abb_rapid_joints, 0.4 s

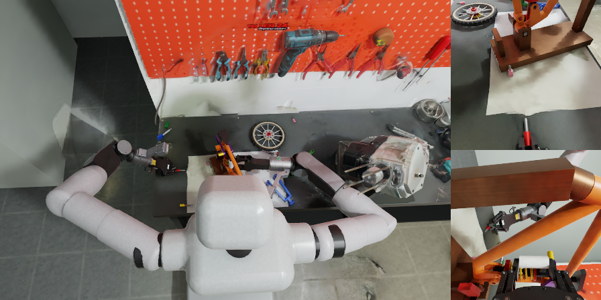R joints 22 59 -47 -105 -39 -46 -9, 346 -19 179, 13 99 -5, 9 4 99, 45. L joints -86 59 127 -75 -53 -22 -55, 400 235 14, -2 -71 -71, -100 4 -1, 11. Camera -117 42 1152, 47 -3 -88, -5 -100 1
T_ROB_R: MoveAbsJ [21.8,58.7,-47.2,-104.6,-39.2,-45.9,-8.5], vmax, fine, tool0;
T_ROB_R: g_MoveTo 45.0;
T_ROB_L: MoveAbsJ [-86.5,59.4,127.4,-74.5,-53.0,-21.7,-55.5], vmax, fine, tool0;
T_ROB_L: g_MoveTo 10.6;

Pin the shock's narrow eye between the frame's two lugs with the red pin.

T_ROB_R: g_MoveTo 30.8;
T_ROB_L: MoveAbsJ [-90.4,61.9,127.1,-78.3,-52.8,-18.5,-57.3], vmax, fine, tool0;
T_ROB_L: g_MoveTo 0.0;
